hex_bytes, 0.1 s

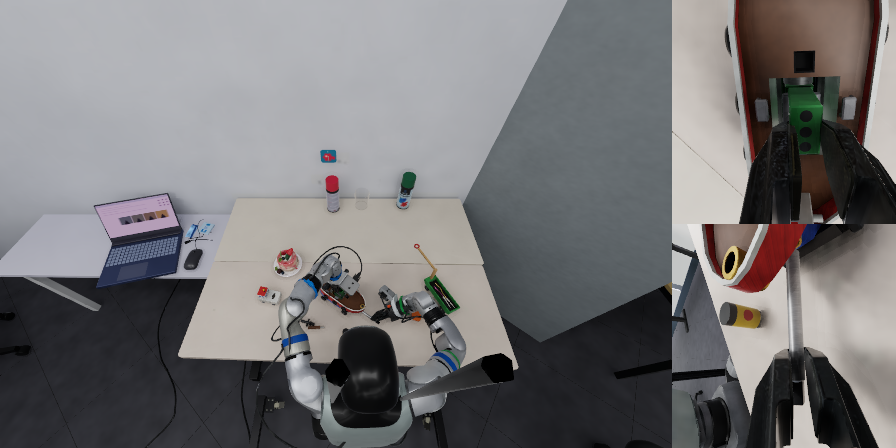R 110 959 327, -81 58 -10, 43 69 58, 9. L -16 903 415, 13 99 -4, -59 5 -80, 18. Camera 1008, -2 78 63, 100 3 0

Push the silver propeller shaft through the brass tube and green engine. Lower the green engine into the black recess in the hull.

800800800800800800FFF8117FE7F87F5807805FFF
